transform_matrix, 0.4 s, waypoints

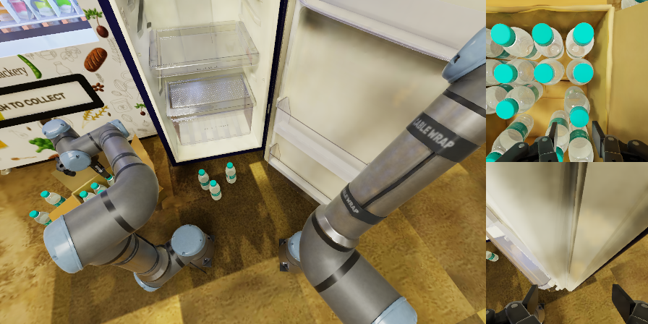R 151 -451 723, 48 1 -88, -1 -100 -2, 88. L 273 658 206, -1 0 -100, 61 80 0, 46. Camera -179 -5 1087, 52 4 -85, 5 -100 -1
right matrix: 0.877 -0.011 0.480 0.151 -0.018 -1.000 0.009 -0.451 0.480 -0.016 -0.877 0.723; gripper: 0.088
left matrix: -0.796 0.606 -0.006 0.273 0.606 0.796 -0.001 0.658 0.004 -0.004 -1.000 0.206; gripper: 0.046

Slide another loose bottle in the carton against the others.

left matrix: -0.796 0.606 -0.004 0.279 0.606 0.796 0.001 0.665 0.004 -0.002 -1.000 0.203
